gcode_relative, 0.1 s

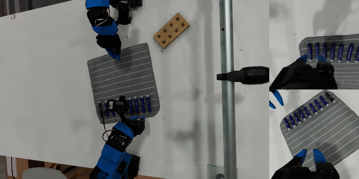R 10 -93 112, 1 65 -76, 92 -30 -24, 14. L -67 117 82, -8 -21 -97, 99 12 -11, 23. Camera -263 -25 665, 34 7 -94, -94 -1 -34

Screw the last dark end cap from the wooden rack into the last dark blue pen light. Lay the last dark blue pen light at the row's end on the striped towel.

T1 G91 G1 X0.0 Y0.0 Z0.0 A0.0 B0.0 C0.0 S13.6
T2 G91 G1 X0.7 Y2.8 Z1.9 A-0.7 B0.3 C0.0 S24.1
